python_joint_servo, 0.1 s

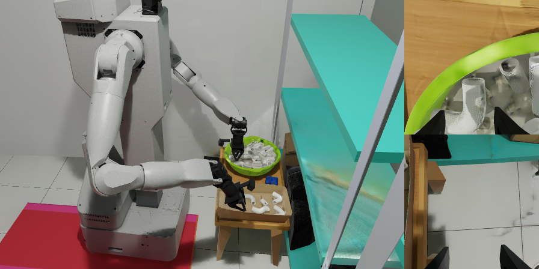R joints 0 -46 34 101 -69 -32 -37, 510 -282 232, 57 0 -82, 1 -100 1, 39. L joints 16 38 -50 -82 -71 -45 54, 454 195 122, -2 -12 -99, -13 98 -11, 38. Torso joints -450. Base. Camera 494 -1392 1350, -12 82 -56, 99 14 0
right.servo_j([-0.005, -0.805, 0.585, 1.764, -1.203, -0.562, -0.646])
right.gripper.move(0.039)
left.servo_j([0.286, 0.655, -0.880, -1.431, -1.245, -0.778, 0.935])
left.gripper.move(0.038)
torso.move(-0.450)
base.move(0.000, 0.000, 0.000)

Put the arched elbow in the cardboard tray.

right.gripper.move(0.040)
left.servo_j([0.335, 0.672, -0.989, -1.414, -1.211, -0.734, 0.896])
